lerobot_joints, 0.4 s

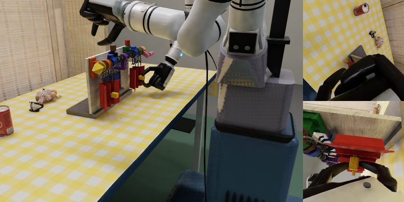R joints 85 -83 -34 -94 -62 39 173, 406 -98 89, 67 73 11, 16 0 -99, 15, tips -7 80 131, -5 120 138, -14 89 85, -32 88 81, -51 93 79. L joints 1 -53 -18 -121 101 75 44, 346 302 301, 57 -16 -81, 71 -41 58, 26, tips 13 71 133, 16 121 140, 20 86 84, 37 87 77, 55 94 72. Camera -49 878 391, 36 -86 -35, -92 -39 0
{"right_j1.pos": 85.3, "right_j2.pos": -83.1, "right_j3.pos": -34.3, "right_j4.pos": -93.8, "right_j5.pos": -61.9, "right_j6.pos": 39.4, "right_j7.pos": 173.0, "right_grip.pos": 15, "right_thumb_x.pos": -7.4, "right_thumb_y.pos": 80.4, "right_thumb_z.pos": 131.3, "right_index_x.pos": -5.3, "right_index_y.pos": 120.3, "right_index_z.pos": 137.9, "right_middle_x.pos": -13.9, "right_middle_y.pos": 88.6, "right_middle_z.pos": 85.5, "right_ring_x.pos": -31.9, "right_ring_y.pos": 88.0, "right_ring_z.pos": 81.1, "right_little_x.pos": -51.1, "right_little_y.pos": 93.5, "right_little_z.pos": 78.8, "left_j1.pos": 0.7, "left_j2.pos": -53.0, "left_j3.pos": -18.3, "left_j4.pos": -121.3, "left_j5.pos": 100.7, "left_j6.pos": 74.5, "left_j7.pos": 44.5, "left_grip.pos": 25, "left_thumb_x.pos": 13.5, "left_thumb_y.pos": 71.1, "left_thumb_z.pos": 133.3, "left_index_x.pos": 15.5, "left_index_y.pos": 120.5, "left_index_z.pos": 139.8, "left_middle_x.pos": 20.2, "left_middle_y.pos": 86.1, "left_middle_z.pos": 83.8, "left_ring_x.pos": 37.4, "left_ring_y.pos": 87.4, "left_ring_z.pos": 77.3, "left_little_x.pos": 55.5, "left_little_y.pos": 94.1, "left_little_z.pos": 72.5}

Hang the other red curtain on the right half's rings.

{"right_j1.pos": 85.0, "right_j2.pos": -83.1, "right_j3.pos": -34.6, "right_j4.pos": -94.4, "right_j5.pos": -61.7, "right_j6.pos": 39.9, "right_j7.pos": 172.3, "right_grip.pos": 30, "right_thumb_x.pos": -7.4, "right_thumb_y.pos": 76.7, "right_thumb_z.pos": 132.5, "right_index_x.pos": -5.4, "right_index_y.pos": 123.1, "right_index_z.pos": 139.0, "right_middle_x.pos": -13.9, "right_middle_y.pos": 88.6, "right_middle_z.pos": 85.4, "right_ring_x.pos": -31.9, "right_ring_y.pos": 88.0, "right_ring_z.pos": 81.1, "right_little_x.pos": -51.1, "right_little_y.pos": 93.5, "right_little_z.pos": 78.7, "left_j1.pos": 0.7, "left_j2.pos": -53.0, "left_j3.pos": -18.3, "left_j4.pos": -121.3, "left_j5.pos": 100.7, "left_j6.pos": 74.5, "left_j7.pos": 44.5, "left_grip.pos": 30, "left_thumb_x.pos": 13.4, "left_thumb_y.pos": 71.9, "left_thumb_z.pos": 133.1, "left_index_x.pos": 15.5, "left_index_y.pos": 119.8, "left_index_z.pos": 139.5, "left_middle_x.pos": 20.2, "left_middle_y.pos": 86.1, "left_middle_z.pos": 83.8, "left_ring_x.pos": 37.4, "left_ring_y.pos": 87.4, "left_ring_z.pos": 77.2, "left_little_x.pos": 55.5, "left_little_y.pos": 94.1, "left_little_z.pos": 72.5}
